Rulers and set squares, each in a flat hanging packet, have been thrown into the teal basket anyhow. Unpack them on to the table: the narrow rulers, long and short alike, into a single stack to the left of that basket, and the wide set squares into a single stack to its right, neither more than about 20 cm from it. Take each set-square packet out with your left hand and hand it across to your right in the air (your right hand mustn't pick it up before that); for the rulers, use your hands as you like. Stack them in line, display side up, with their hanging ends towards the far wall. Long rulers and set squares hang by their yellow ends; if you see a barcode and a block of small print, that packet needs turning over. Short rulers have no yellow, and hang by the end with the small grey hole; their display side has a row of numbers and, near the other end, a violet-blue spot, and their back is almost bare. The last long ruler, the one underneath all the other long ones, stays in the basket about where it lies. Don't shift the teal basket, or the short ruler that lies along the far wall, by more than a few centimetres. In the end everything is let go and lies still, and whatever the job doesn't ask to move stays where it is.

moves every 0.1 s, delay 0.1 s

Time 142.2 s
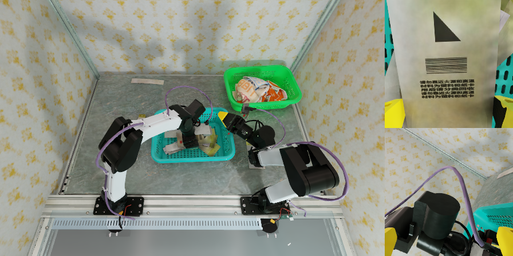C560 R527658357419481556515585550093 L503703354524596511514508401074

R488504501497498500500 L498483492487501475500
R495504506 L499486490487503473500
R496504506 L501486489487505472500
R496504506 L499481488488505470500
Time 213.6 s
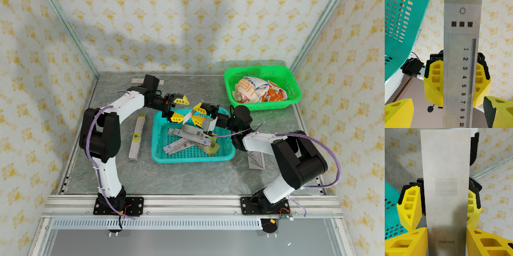C560 R501658358404494529519413546035 L497663365597509476521416550060

R500503500 L516501504505497501500
R500503500 L516498503506498500500
R500502500 L511495504507498500500
R500502500 L509495503507497500500
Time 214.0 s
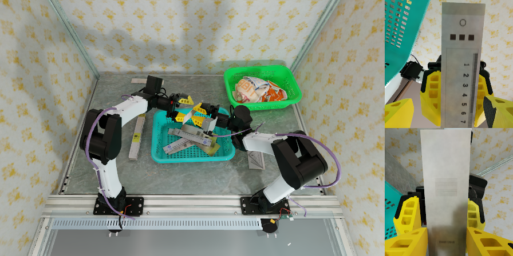C560 R501658358404494529519413546035 L501664365597510476521417551060

R500502500 L508497502506497500500
R500503500 L510498501506497500500
R500502500 L509498501506498500500
R500502500 L507498501506497500500
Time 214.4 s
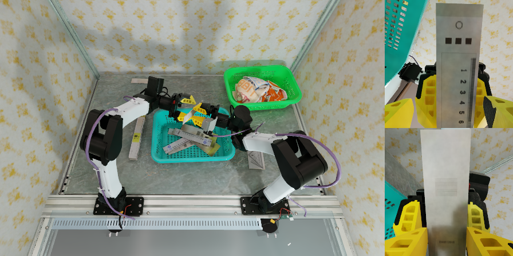C560 R501658358404494529519413546035 L504664365597510476521416551060

L506498502506497500500
L504499502506497500500
L504498502506497500500
L503498502506497500500
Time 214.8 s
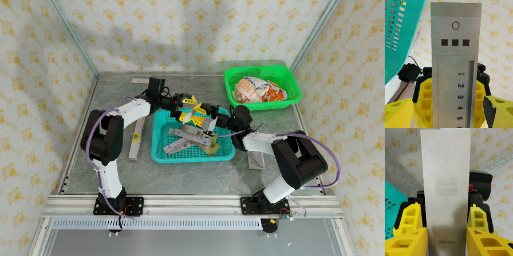C560 R501658359404495529519413547035 L505663365597510477521416550060

L502499501506498500500
L502499501506498500500
L502499501506498500500
L502499501506498500500
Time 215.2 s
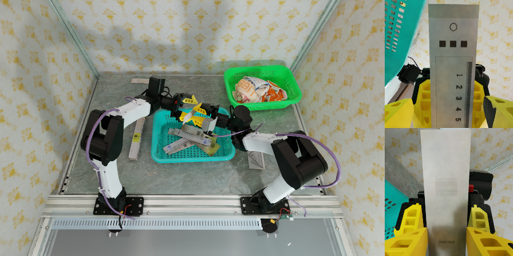C560 R501658358404495529519414547035 L505664365597510477521416550060

L501498501505499500500
L500498501504499500500
hold
hold
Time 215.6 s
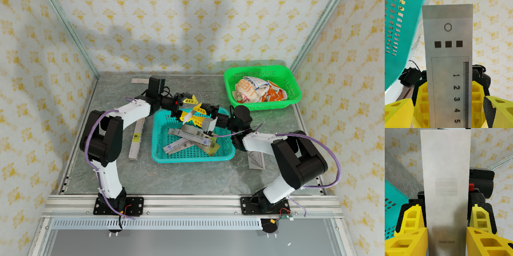C560 R501658358404495529519414547035 L506663366597511479520414547060

hold
hold
hold
L500500500499500500469
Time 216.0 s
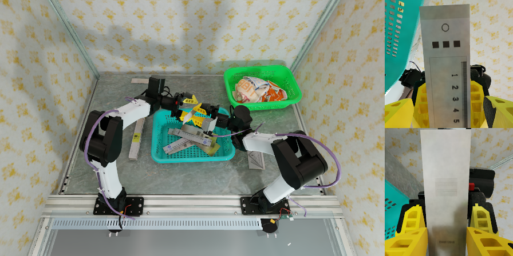C560 R501658358404495529519414547035 L506663366597512479520413545060

L500500500499500500469
L500500500499500500483
L500500500498500500495
L500501500498500500495
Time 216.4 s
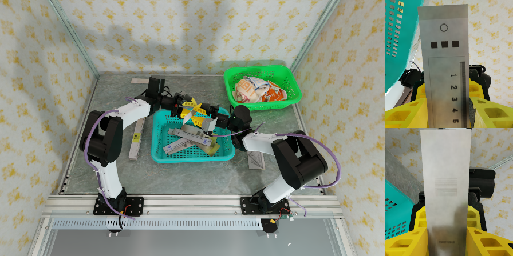C560 R501659358404495529518414547035 L506663366597512479520413545034

L500501500499500500495
L500501500499500500505
hold
R500500500500500500520
R500499500500500500520
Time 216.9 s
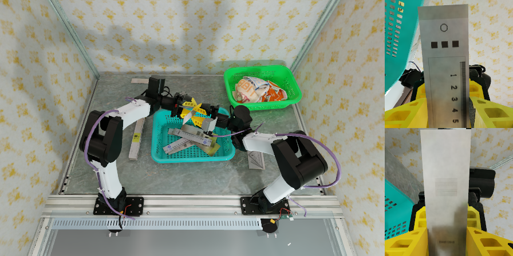C560 R501659358404495529518414547038 L506663366597511479520413546034

R500499500500500500513
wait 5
R505500499
R510500497
R520502493 L495501501502501503500
